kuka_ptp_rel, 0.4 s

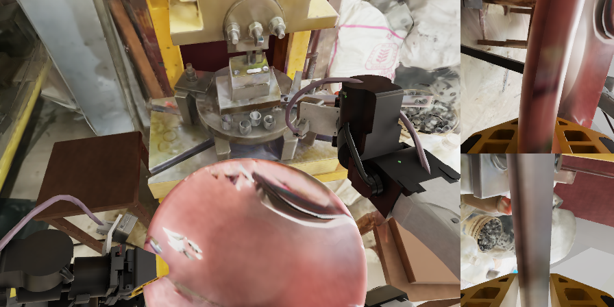R joints 20 63 49 -10 31 -88, 357 -237 970, 91 -22 -35, 38 9 92, 21. L joints -68 7 25 -50 7 -90, 48 104 865, 21 -82 -53, 20 -49 85, 15. Camera -34 -43 1351, 56 8 -82, 7 -100 -4

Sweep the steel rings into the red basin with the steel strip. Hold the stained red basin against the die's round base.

R: GRIP(0.0)
L: PTP_REL {A1 0.73, A2 0.59, A3 0.13, A4 0.16, A5 0.71, A6 0.25}
L: GRIP(0.0)
